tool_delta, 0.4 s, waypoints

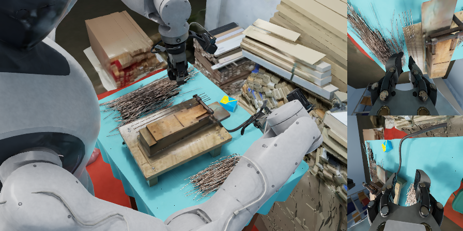R 252 668 569, 0 76 65, 58 53 -62, 46. L 18 609 717, 10 99 0, 29 -3 -96, 12. Camera 791, 0 73 68, 100 0 0

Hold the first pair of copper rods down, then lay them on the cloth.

R496481575508491503492 L458531503505489471499
